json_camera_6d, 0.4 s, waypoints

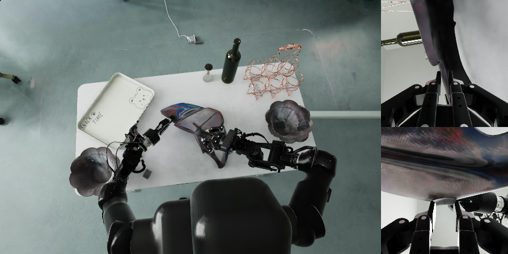R 53 35 1091, -78 -28 56, -48 84 -25, 27. L -91 -40 1161, 66 -64 40, -21 35 91, 14. Camera 1166, -1 -31 -95
{"right": {"position": [0.053, 0.035, 1.091], "rotation": [0.404, 0.467, 0.787, -0.484, 0.839, -0.249], "gripper": 0.027}, "left": {"position": [-0.091, -0.040, 1.161], "rotation": [0.723, 0.685, -0.090, -0.215, 0.347, 0.913], "gripper": 0.014}}

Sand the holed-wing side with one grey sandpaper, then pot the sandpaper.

{"right": {"position": [0.069, 0.022, 1.100], "rotation": [0.342, 0.531, 0.776, -0.548, 0.783, -0.295], "gripper": 0.000}, "left": {"position": [-0.090, -0.032, 1.169], "rotation": [0.708, 0.700, -0.091, -0.239, 0.359, 0.902], "gripper": 0.000}}
